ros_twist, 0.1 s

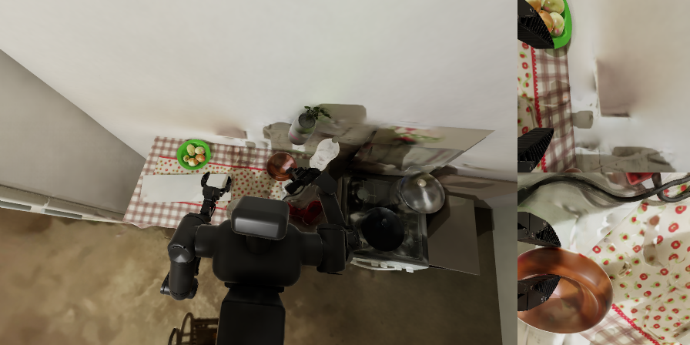R 413 -163 75, 30 31 -90, 64 64 43, 40. L 365 240 154, 95 -12 -28, -14 -99 -3, 105. Camera -3 5 1350, 31 2 -95, 8 -100 1

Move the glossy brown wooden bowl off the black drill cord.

right_twist: {linear: {x: 0.015, y: -0.006, z: -0.122}, angular: {x: 0.00, y: 0.00, z: 0.00}}
right_gripper: {position: 0.000}
left_twist: {linear: {x: 0.000, y: 0.000, z: 0.000}, angular: {x: 0.00, y: 0.00, z: 0.00}}
left_gripper: {position: 0.105}
